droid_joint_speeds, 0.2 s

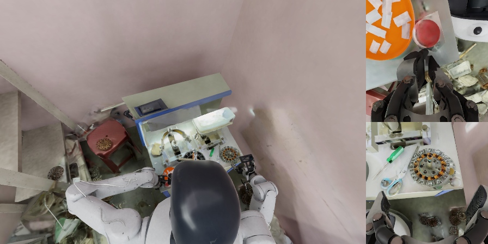R joints -109 -78 124 -134 -52 -29 62, 352 -346 153, 78 21 -59, 27 -96 1, 121. L joints 28 -28 6 -124 46 -19 -54, 227 176 12, 0 -21 -98, -100 -1 0, 0. Camera 71 47 1184, 48 -1 -88, 1 -100 2

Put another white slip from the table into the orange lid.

[0.00, 0.00, 0.00, 0.00, 0.00, 0.00, 0.00, 0.00, -0.22, 0.08, -0.13, -0.38, -0.39, 0.06, -0.55, 1.00]
